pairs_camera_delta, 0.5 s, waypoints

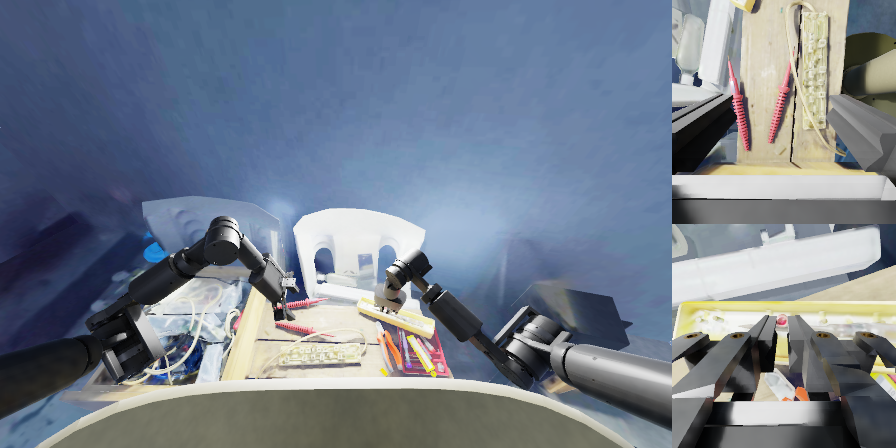R 191 330 827, 11 57 81, 93 23 -29, 9. L -131 256 674, 34 72 60, 2 64 -77, 78. Base. Camera 818, 0 -78 -63

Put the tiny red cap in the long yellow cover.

R: position x=+0 y=-1 z=+0 rotation rx=+0.1 ry=-0.3 rz=-0.3 grip=+12 | L: position x=-1 y=+0 z=+1 rotation rx=-0.1 ry=-0.3 rz=-0.1 | base forward=+0 left=+0 turn_left=+0.0
